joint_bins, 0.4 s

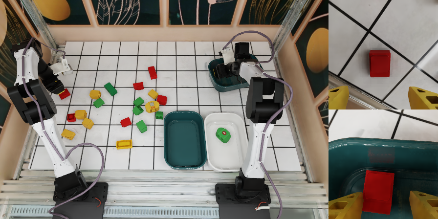R joints -1 131 97 -21 -14 -19, 563 -284 38, 56 22 -80, 36 -93 -1, 47. L joints 23 137 128 -79 6 77, 441 468 81, 6 -10 -99, -81 -58 1, 60. Camera -163 -23 964, 48 2 -88, 1 -100 -1

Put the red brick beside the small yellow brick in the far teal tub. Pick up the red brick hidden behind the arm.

128 128 128 128 128 128 130 128 129 129 127 129 128 165
